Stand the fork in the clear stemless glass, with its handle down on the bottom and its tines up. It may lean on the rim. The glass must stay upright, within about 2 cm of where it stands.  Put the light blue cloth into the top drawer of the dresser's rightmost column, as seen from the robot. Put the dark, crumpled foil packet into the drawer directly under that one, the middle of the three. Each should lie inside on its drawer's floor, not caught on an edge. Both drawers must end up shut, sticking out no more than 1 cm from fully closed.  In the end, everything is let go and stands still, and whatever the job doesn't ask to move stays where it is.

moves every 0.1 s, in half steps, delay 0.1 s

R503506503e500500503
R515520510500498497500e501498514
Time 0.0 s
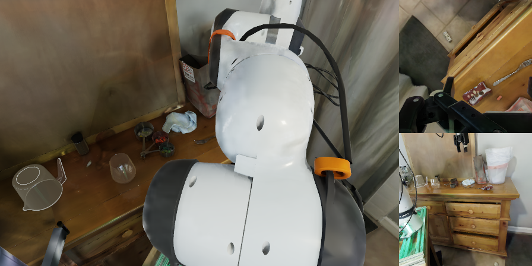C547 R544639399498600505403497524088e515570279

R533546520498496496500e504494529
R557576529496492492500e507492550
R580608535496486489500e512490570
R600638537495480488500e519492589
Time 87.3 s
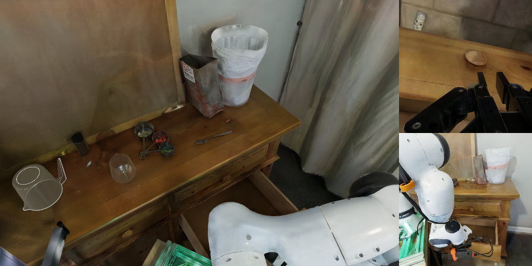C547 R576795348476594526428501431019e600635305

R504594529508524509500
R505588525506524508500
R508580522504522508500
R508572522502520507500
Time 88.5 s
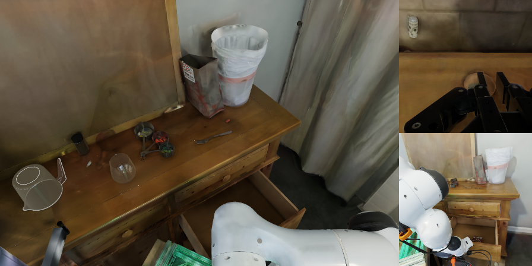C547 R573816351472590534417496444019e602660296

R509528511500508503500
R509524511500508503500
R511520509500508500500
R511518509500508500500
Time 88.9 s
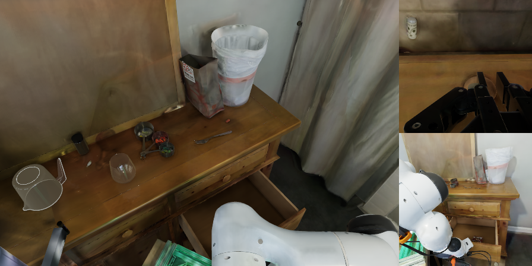C547 R573818351472590534417495445019e602662295

R511516509500506500500
R511516509500506500500
R509514508
R505512507
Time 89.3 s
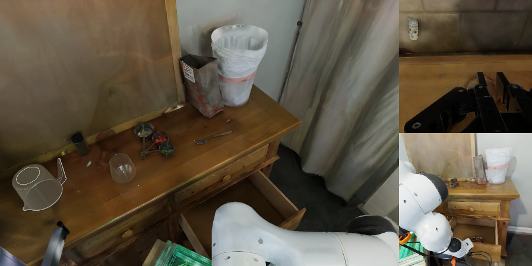C547 R574819351472590534416495446019e602663295

R502506504
hold
hold
hold
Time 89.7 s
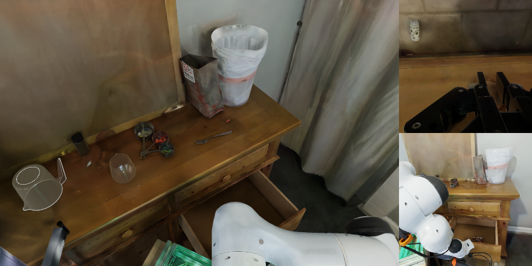C547 R574820352473590535415495448019e602664295

hold
hold
hold
hold
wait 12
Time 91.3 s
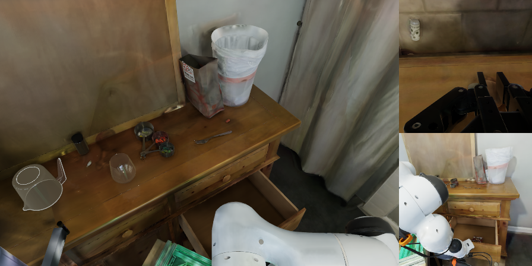C547 R574820352473590535415495447019e602664295

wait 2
R494502510
R488502521
R480502533
R474504543
R464506561
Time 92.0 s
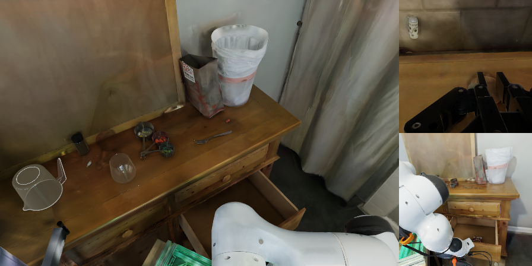C547 R573819354472589535415494447019e602664297

R455506579
R445506594
R438506605
R442506600
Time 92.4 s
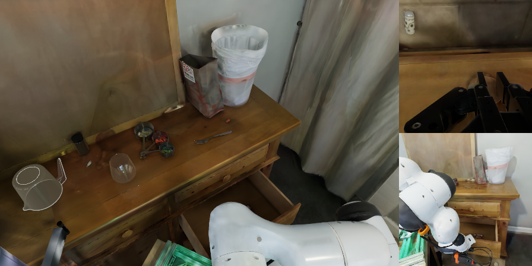C547 R568819361471590533416493446019e601664306

R442506600504504498500
R443508599506504499500e468528585
R447512594507504498500
R446514596505506497500
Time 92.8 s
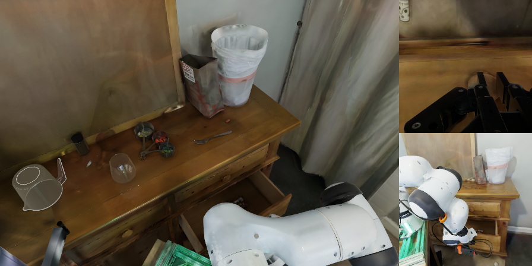C547 R560818374470590533416492446019e597664320

R445516600505506497500
R446518598505506497500e455534579
R444518602505504497500
R442516603505506497500
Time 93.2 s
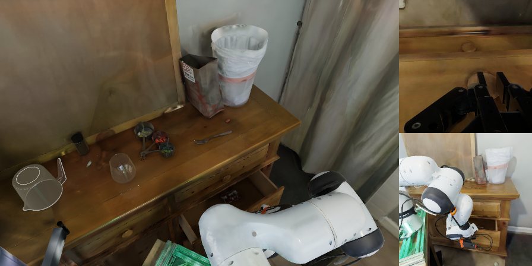C547 R553818385469589533416492446019e593665330

R446516598507504495500
R445516600507506495500
R444518602507506495500
R446518598505506497500
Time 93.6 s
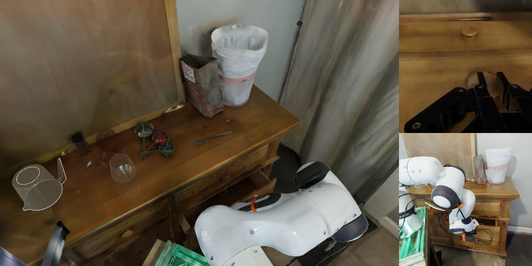C547 R545817397469589534417492446019e587666339

R450518594505506497500
R455518585505506497500
R462518573505506497500
R470520561505506497500
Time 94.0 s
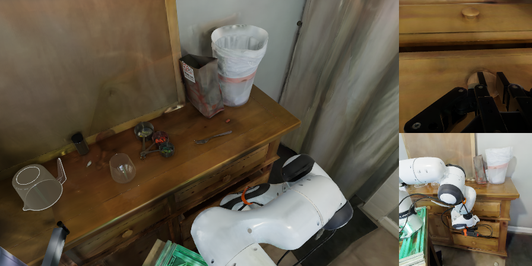C547 R539817408469588535416492446019e581667346

R478520545503506497500
R482520540503506497500
R486520535503506497500
R486520535503506497500
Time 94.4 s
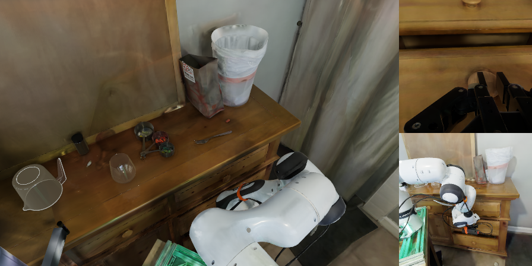C547 R536817413469588536416493446019e578668349

R485520534
R483520536
R483520536
R485520534
